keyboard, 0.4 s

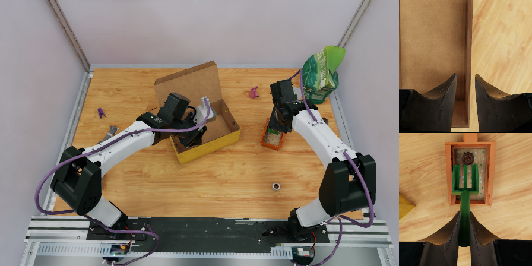R 270 830 501, 16 86 48, 94 2 -35, 13. L -14 823 450, 66 71 26, 41 -5 -91, 23. Camera 956, -1 87 50, 100 1 0

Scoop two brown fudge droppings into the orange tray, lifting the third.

R> d14 r17 s11 i7 e1 l1 x13
